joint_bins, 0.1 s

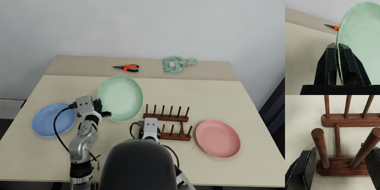R joints -42 -5 29 11 43 32 -50, 403 -21 45, 90 0 -43, 1 -100 1, 57. L joints -38 13 17 -20 -33 53 19, 419 188 184, 99 3 -12, 7 -95 29, 5. Camera -66 2 731, 70 2 -72, 6 -100 3

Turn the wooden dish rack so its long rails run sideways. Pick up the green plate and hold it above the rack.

138 127 130 104 131 139 116 158 128 128 128 128 128 128 128 0
